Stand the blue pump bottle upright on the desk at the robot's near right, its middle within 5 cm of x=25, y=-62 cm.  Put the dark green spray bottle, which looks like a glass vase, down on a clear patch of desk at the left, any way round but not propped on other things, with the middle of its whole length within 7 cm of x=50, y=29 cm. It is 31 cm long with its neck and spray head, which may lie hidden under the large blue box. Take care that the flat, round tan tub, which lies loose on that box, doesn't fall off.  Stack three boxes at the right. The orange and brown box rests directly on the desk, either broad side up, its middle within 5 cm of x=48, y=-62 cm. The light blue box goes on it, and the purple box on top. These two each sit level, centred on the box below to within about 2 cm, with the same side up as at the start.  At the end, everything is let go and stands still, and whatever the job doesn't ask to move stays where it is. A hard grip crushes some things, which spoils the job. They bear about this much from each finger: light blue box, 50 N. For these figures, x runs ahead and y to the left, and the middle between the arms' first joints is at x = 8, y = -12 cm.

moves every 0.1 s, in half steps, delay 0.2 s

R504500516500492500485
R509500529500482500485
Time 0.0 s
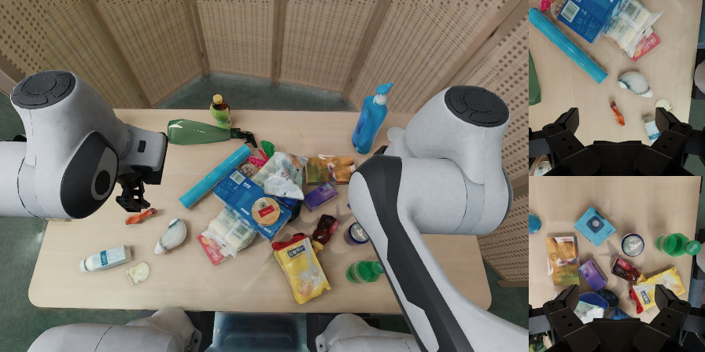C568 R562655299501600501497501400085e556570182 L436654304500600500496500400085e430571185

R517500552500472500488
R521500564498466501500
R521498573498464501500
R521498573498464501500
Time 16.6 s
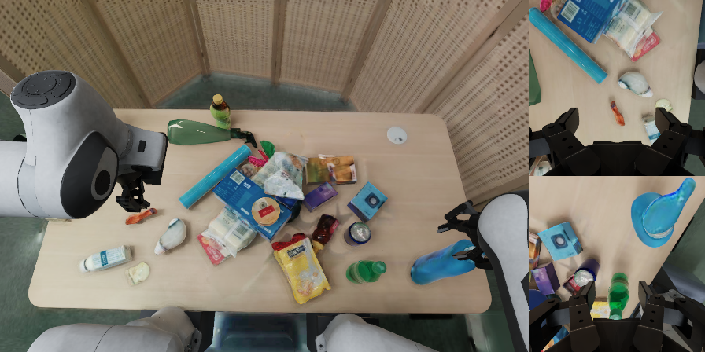C568 R597662275483599499538506408050e548574174 L436654304500600500496500400085e430571185

R458520536499506512500
R444528548496506514500
R465518537497506506500
R473516535499506507500
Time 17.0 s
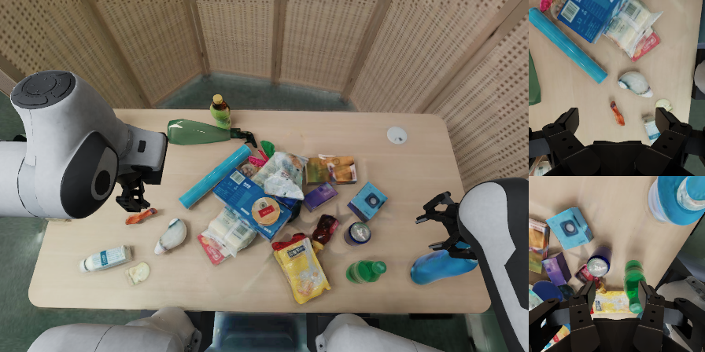C568 R588666281476597499534507406050e551572178 L436654304500600500496500400085e430571185

R468522542499506510500
R457534555497506511500
R473524542497504506500
R477518537499504507500
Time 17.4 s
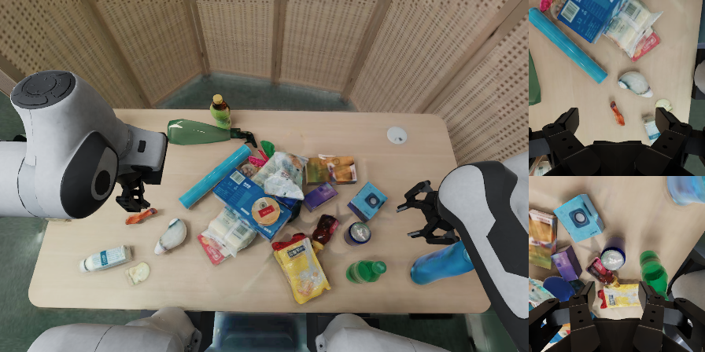C568 R580671289470595498529507405050e556568186 L436654304500600500496500400085e430571185

R473522542499506510500
R463538558495508512500
R476528545498506508500
R481520540499504507500
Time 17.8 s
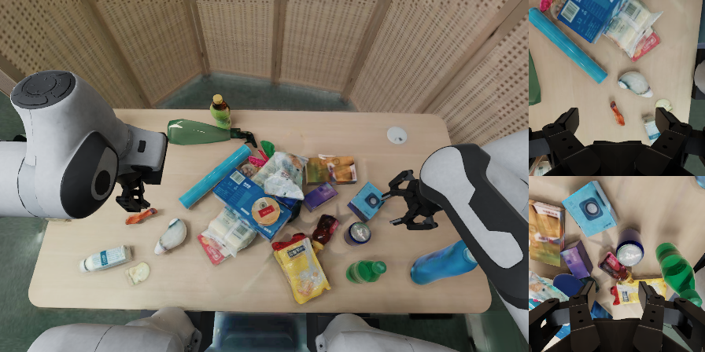C568 R574676298464593497525506403050e560565197 L436654304500600500496500400085e430571185

R473520542499506510500
R463536557496506514500
R476530545498504508500
R481522540499504507500
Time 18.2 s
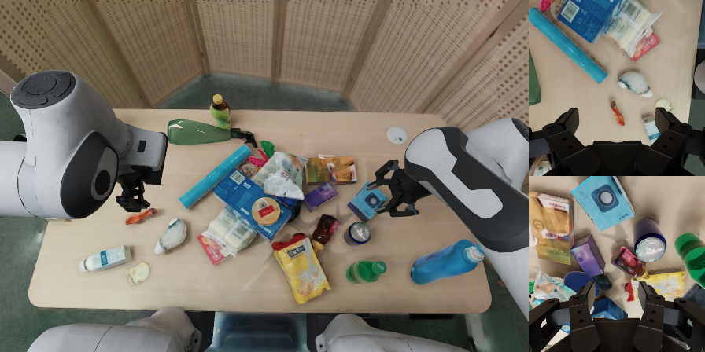C568 R568681307458591496521506402050e562563210 L436654304500600500496500400085e430571185

R474520544499508510500
R463536557498508513500
R478532544498504508500
R480524538499504507500
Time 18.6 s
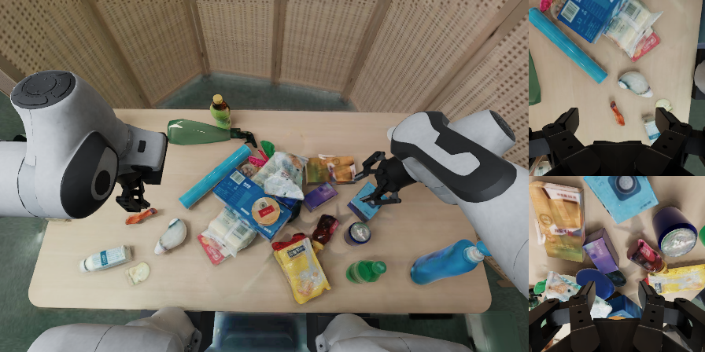C568 R562687316452588497516505401050e563563223 L436654304500600500496500400085e430571185

R474520544499506510500
R463536557497506511500
R475532543498504508500
R479524541499504507500
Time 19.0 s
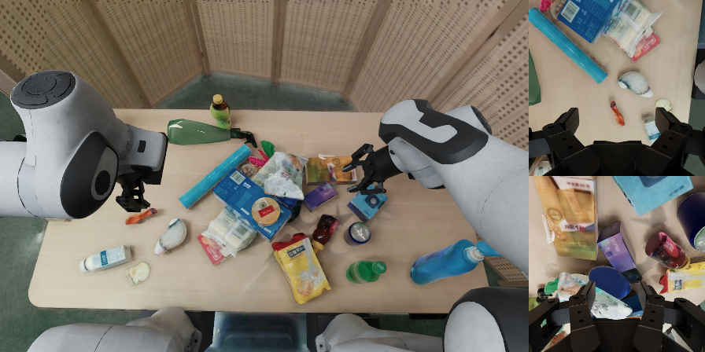C568 R556693324446584497512504401050e562564236 L436654304500600500496500400085e430571185

R475522543499506507500
R464536556498506508500
R475532541498502505500
R482528537499504507500
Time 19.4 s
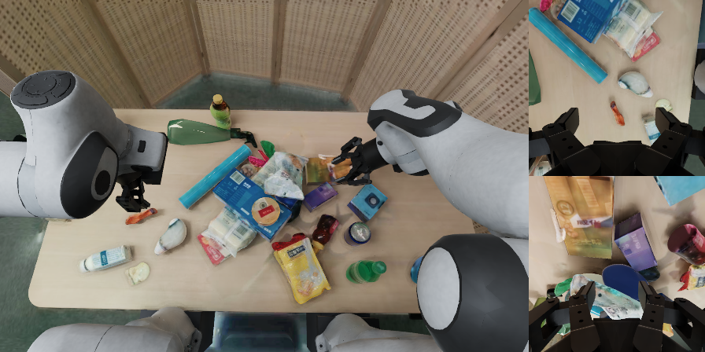C568 R550698333442581497508502400050e561568247 L436654304500600500496500400085e430571185

R482524537499506510500
R476532540498504508500
R480532534498504505500
R488516525
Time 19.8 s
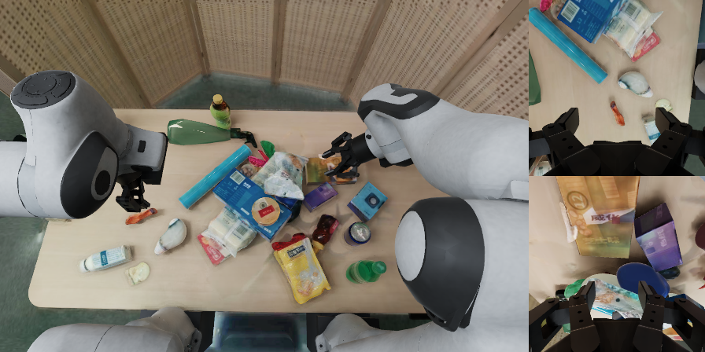C568 R546704340438578497505501400050e560573257 L436654304500600500496500400085e430571185

R495514516500504504500
R496518514
R495520512499502503500
R495514512499502503500
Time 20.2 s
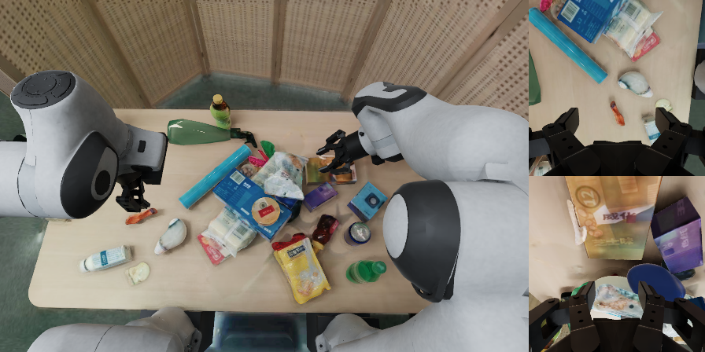C568 R543707343435576498503501400050e560576262 L436654304500600500496500400085e430571185

R497512511
R498514508499502503500
R496516509
R498510508
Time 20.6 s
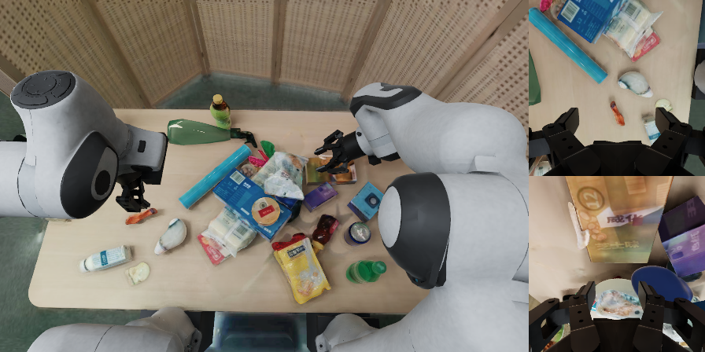C568 R542710345434576499502500400050e560578265 L436654304500600500496500400085e430571185

R500506504
hold
hold
hold
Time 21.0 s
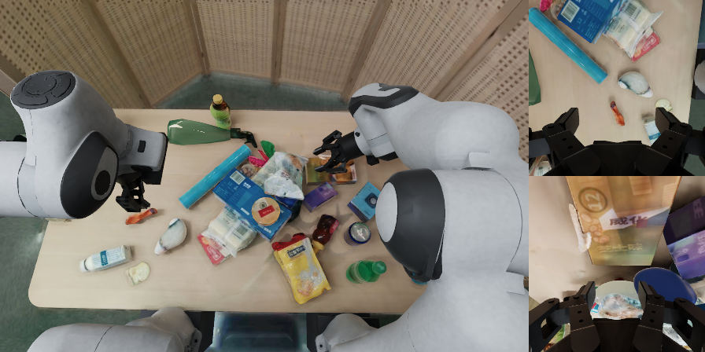C568 R542711346434575499502500400050e559580267 L436654304500600500496500400085e430571185

R487518500
R471534502
R460548501
R458548502
R468538504
R474532503
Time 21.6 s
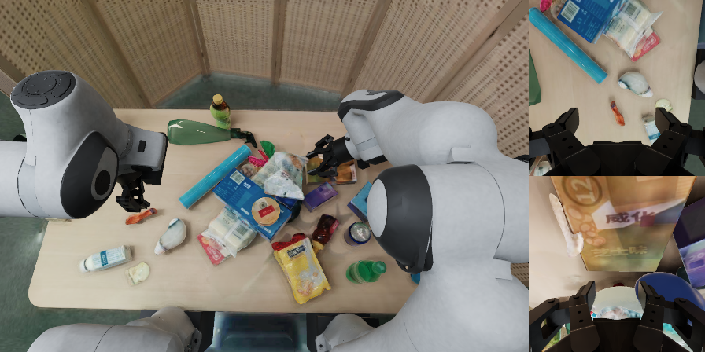C568 R535719345434575498502499400050e558582270 L436654304500600500496500400085e430571185

R484522504
R487516505
R497510504
R505510502
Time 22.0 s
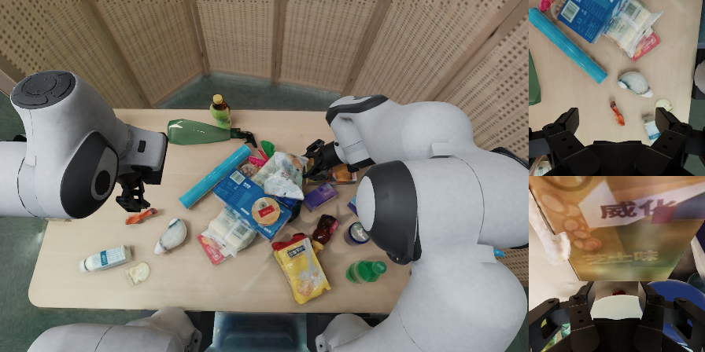C568 R530724345434575499502500400050e556585273 L436654304500600500496500400085e430571185

R519508501501500497500
R526506502500498491500
R535504502500496484500
R540506499500496479500
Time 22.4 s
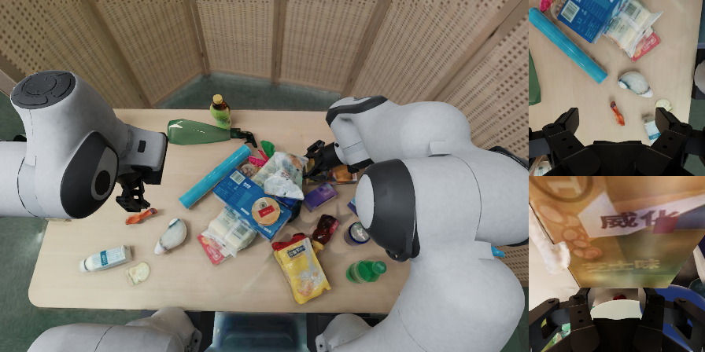C568 R533725345435576499502500400050e556585274 L436654304500600500496500400085e430571185

R555508497501496472500
R568510495501496468500
R576510497501498463500
R576512497499500464500
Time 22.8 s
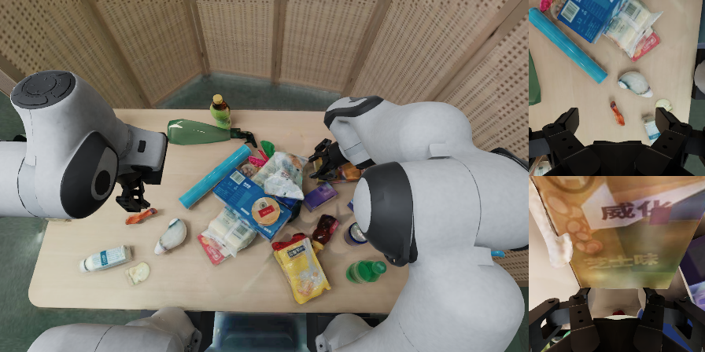C568 R544726346451587498505501400050e555584272 L436654304500600500496500400085e430571185

R549508498499500478500
R546504505500508479500
R560506513501516472500
R569506517499522469500
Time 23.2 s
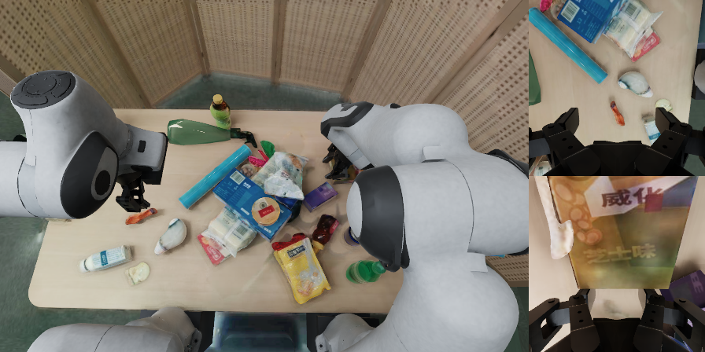C568 R555728346468595499503500400050e552583271 L436654304500600500496500400085e430571185

R555506518497526474500
R558506519496528475500
R560506515495528473500
R561506512493528479500
